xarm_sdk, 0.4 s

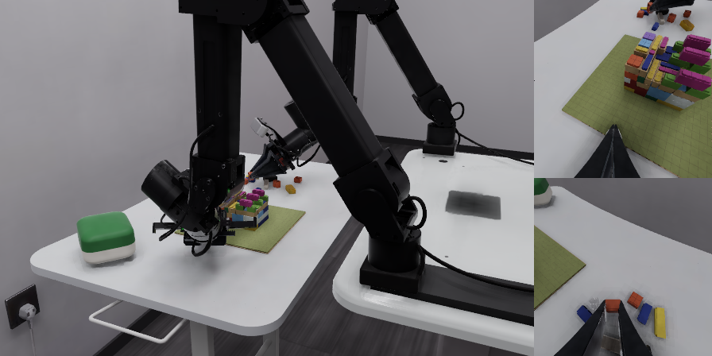R 388 -126 34, 67 50 -55, 60 -80 1, 15. L 346 156 16, 34 -75 -57, -91 -42 1, 0. Camera -72 841 409, 38 -86 -34, -91 -40 0
right.set_servo_cartesian([388.0, -126.3, 33.9, 179.0, -56.8, 37.7])
right.set_gripper_position(142)
left.set_servo_cartesian([345.6, 155.9, 15.8, 179.2, -55.3, -64.4])
left.set_gripper_position(0)

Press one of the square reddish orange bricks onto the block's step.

right.set_servo_cartesian([367.3, -111.5, 63.9, 179.6, -32.0, 37.3])
right.set_gripper_position(90)
left.set_servo_cartesian([345.7, 156.0, 15.6, 179.2, -55.2, -64.3])
